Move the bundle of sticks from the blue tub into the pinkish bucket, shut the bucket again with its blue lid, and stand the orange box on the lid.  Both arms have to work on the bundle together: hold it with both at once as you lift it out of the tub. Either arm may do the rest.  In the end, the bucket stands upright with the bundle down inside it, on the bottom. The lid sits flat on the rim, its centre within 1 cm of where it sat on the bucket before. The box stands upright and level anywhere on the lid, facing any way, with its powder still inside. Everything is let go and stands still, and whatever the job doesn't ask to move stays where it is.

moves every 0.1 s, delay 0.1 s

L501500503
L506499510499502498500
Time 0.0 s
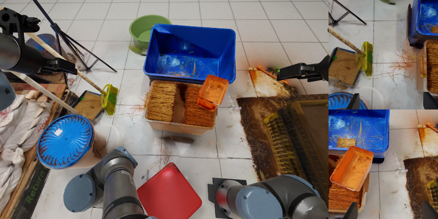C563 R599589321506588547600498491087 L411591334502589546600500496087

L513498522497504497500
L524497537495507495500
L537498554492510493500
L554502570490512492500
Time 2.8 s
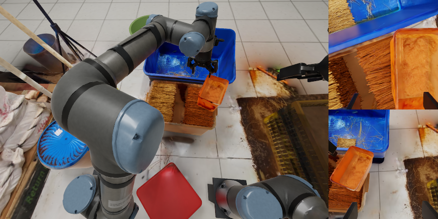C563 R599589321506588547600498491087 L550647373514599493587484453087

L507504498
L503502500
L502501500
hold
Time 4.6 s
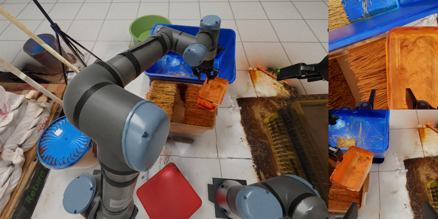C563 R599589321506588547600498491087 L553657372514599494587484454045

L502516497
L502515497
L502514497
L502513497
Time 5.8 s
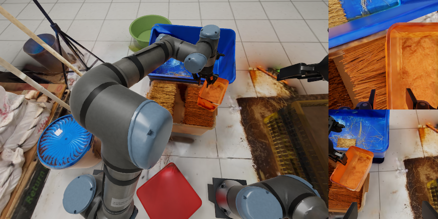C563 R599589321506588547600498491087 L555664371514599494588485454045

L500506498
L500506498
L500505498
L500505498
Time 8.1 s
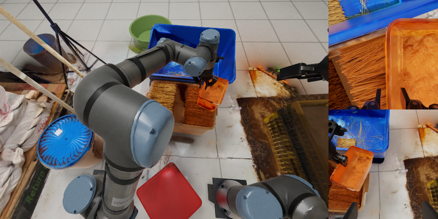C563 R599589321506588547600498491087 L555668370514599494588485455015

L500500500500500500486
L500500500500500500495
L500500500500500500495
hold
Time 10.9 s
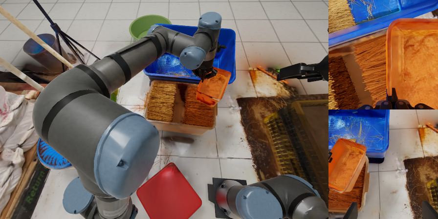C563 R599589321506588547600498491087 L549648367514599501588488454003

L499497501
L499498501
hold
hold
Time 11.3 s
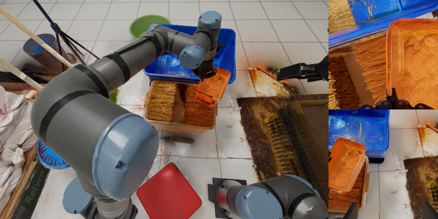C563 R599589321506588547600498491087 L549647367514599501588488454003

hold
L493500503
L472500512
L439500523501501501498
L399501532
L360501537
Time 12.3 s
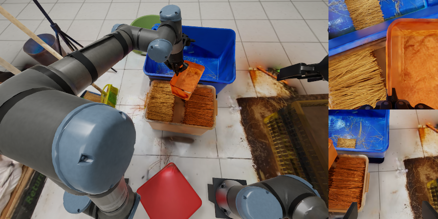C563 R599589321506588547600498491087 L507647379513599502588489454003

L398504502
L368507492499501501498
L399506491
L373510478
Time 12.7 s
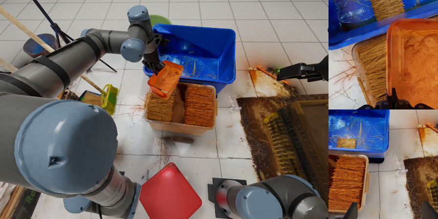C563 R599589321506588547600498491087 L479648379513599501588490453003

L357513463499501500498
L382512466
L375515452
L380518441500501498498
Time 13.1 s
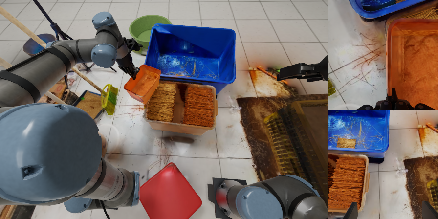C563 R599589321506588547600498491087 L448650373512599501587490453003

L408515451
L412517444
L423517444
L433517445
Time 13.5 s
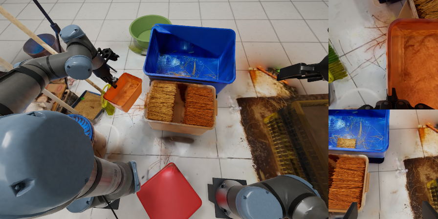C563 R599589321506588547600498491087 L424654360514599501587488452003

L448514455500501499498
L466510468
L481507481
L491504490
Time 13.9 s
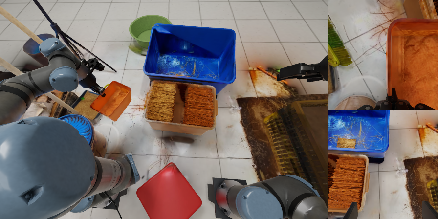C563 R599589321506588547600498491087 L412656350514599501587488452003

L496503495
L499502497
L500502498
L500502499
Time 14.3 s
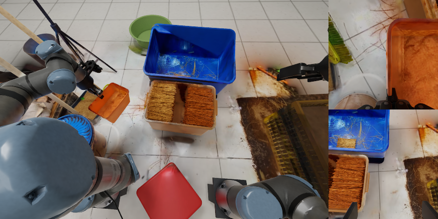C563 R599589321506588547600498491087 L411657349514599501587488451003

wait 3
L500505502
L497518506
L494538512
L492562517
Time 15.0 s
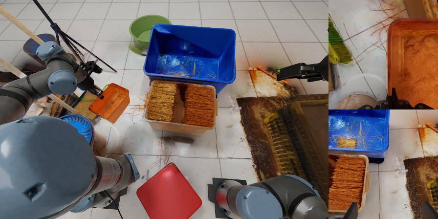C563 R599589321506588547600498491087 L411660349514599501587488451003

L490585519
L491604517
L494617511
L499623503
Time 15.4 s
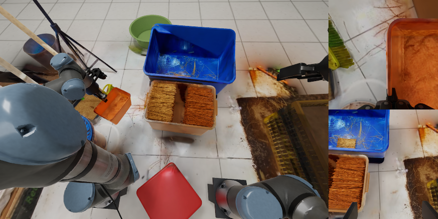C563 R599589321506588547600498491087 L408680354514599501587488451003

L504623494
L508615487
L511602482
L511584480
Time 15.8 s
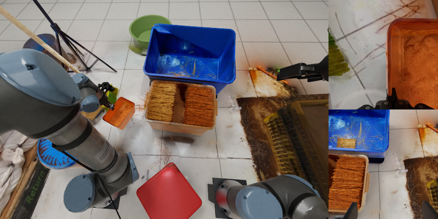C563 R599589321506588547600498491087 L409709353514599501587488451003

L510561483
L507539487
L504522492
L503512496
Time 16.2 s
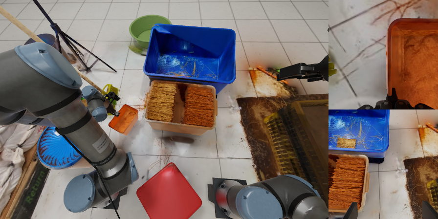C563 R599589321506588547600498491087 L411723349514599501587488451003

L501506498
L501503499
hold
hold
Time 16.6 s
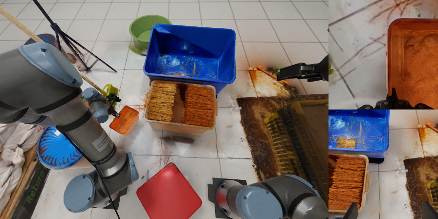C563 R599589321506588547600498491087 L411725348514599501587488451003

hold
hold
R500500500500500500460 L500503500
R500500500500500500460 L500506500
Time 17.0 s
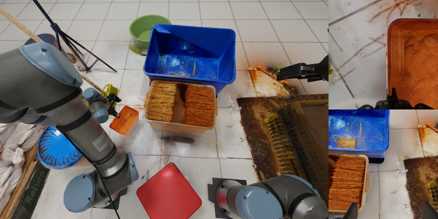C563 R599589321506588547600498491087 L411725348514599501587488451003

R500500500500500500460 L499509500
L499511501
R500500500500500500460 L499511501
R500500500500500500460 L499511501
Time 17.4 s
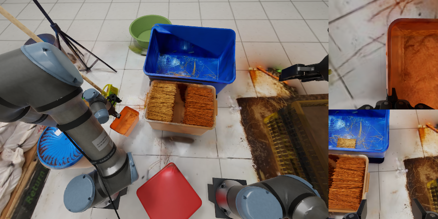C563 R599589321506588547600498491051 L412727348515599500587487451003

R500500500500500500460 L499510501
R500500500500500500460 L499509501
R500500500500500500460 L499508501
R500500500500500500467 L499507501
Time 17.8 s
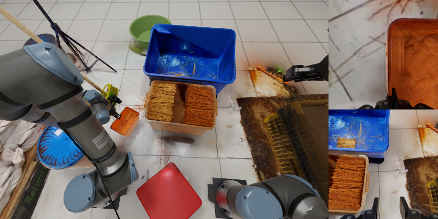C563 R599589321506588547600498491018 L412730348515599500587487451003

R500500500500500500481 L499506502
R500500500500500500491 L499506502
R500500500500500500494 L499505502
L499505501
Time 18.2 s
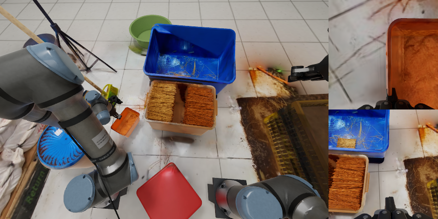C563 R599589321506588547600498491000 L412731348515599500587487451003

L499504501
L499504501
L499504501
L499504501
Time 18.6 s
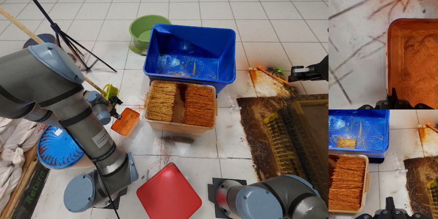C563 R599589321506588547600498491000 L412732348515599500587487451003

L499504501
L499504501
L499504501
L499504501
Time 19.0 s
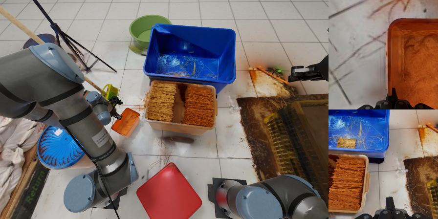C563 R599589321506588547600498491000 L412733348515599500587487451003

L499504501
L499503501
L499502502
L499501502
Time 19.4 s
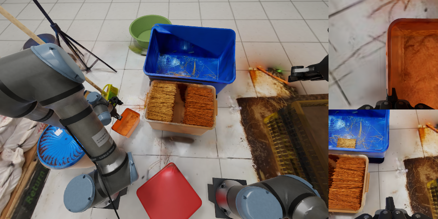C563 R599589321506588547600498491000 L412734348515599500587487451003

L499500502
hold
hold
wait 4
L500500499500500500540
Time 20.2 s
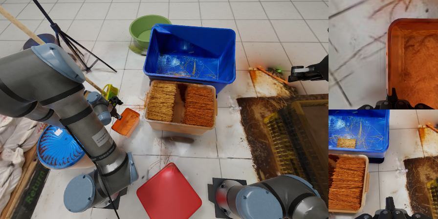C563 R599589321506588547600498491000 L411734349514599501587488451003

L500501499500500500540
L500501499500500500540
L500501499500500500540
L497479498500499500540
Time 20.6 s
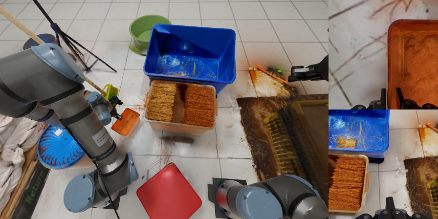C563 R599589321506588547600498491000 L411734349514599501587488451033

L493456498500499499527
L487439494499492499518
L482429491498486498518
L479431488497479497500
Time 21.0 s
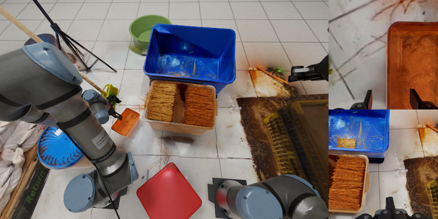C563 R599589321506588547600498491000 L409724348515599501588487454060

L477435485496475497500
L476439483496472497500
L476442482496470496500
L476444482495470496500
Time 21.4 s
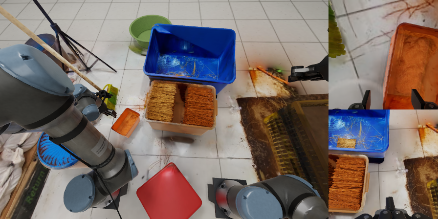C563 R599589321506588547600498491000 L403709345517599501595484474060

L476445482495469496500
L476445482495469496500
L475444483495469497500
L474444483496469497500
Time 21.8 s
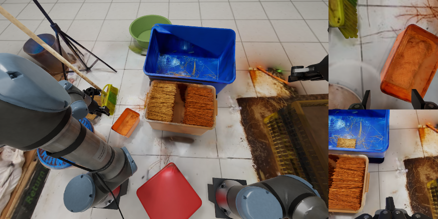C563 R599589321506588547600498491000 L398696340520598502598480500060

L474444483496469497500
L474444483496469496500
L475444483496469496500
L475444483495469496500
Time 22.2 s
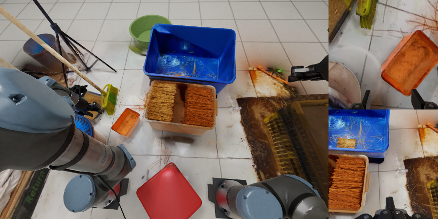C563 R599589321506588547600498491000 L391683336522598504594478526060

L475444483495469496500
L475444483495469496500
L475444483495469497500
L481457487497476497500
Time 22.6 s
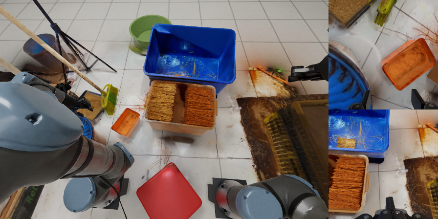C563 R599589321506588547600498491000 L385670332524597505584477550060

L487470491498483498500
L492482495499490499500
L496490498500495500500
L498494500
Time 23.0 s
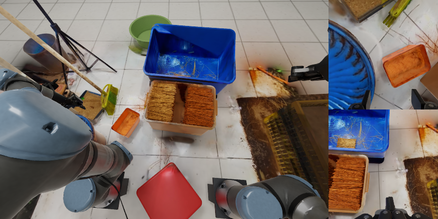C563 R599589321506588547600498491000 L382663330525597507576477561060

L499497500
L500498500
hold
hold
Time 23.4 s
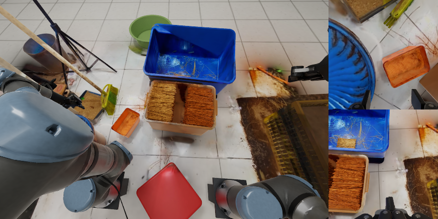C563 R599589321506588547600498491000 L382662330524597507575477562060

hold
L496501499499498499500
L485503493498491499500
L468506484496480498500
L449509471494466497500
L431512457492453496500
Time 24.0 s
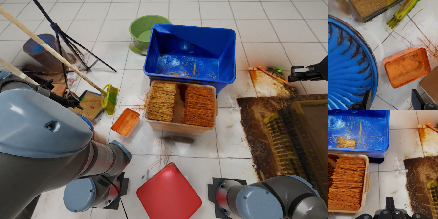C563 R599589321506588547600498491000 L378663327524597508568477570060

L417515441491441495500
L409518426489432494500
L407520411489426493500
L429516427491442494500
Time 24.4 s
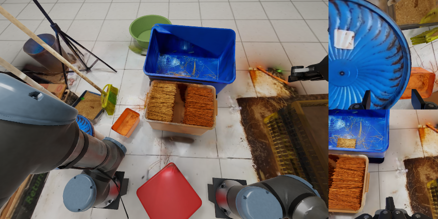C563 R599589321506588547600498491000 L357666314523597512525482595060

L433516419491439493500
L439517413491438492500
L442518404491434492500
L448518400492434491500
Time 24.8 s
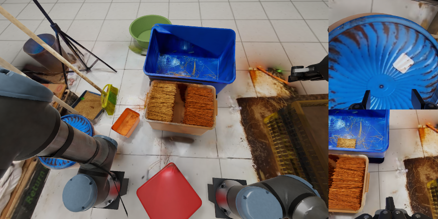C563 R599589321506588547600498491000 L340669294521596517473489596060

L457516404493439491500
L468514417494448492500
L478511437496461494500
L488508458497475496500
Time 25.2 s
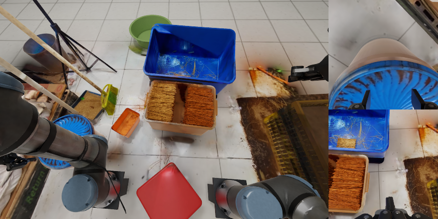C563 R599589321506588547600498491000 L330673272518596521431497572060

L494505476498485498500
L498504487499493499500
L499503494499496499500
L500502497
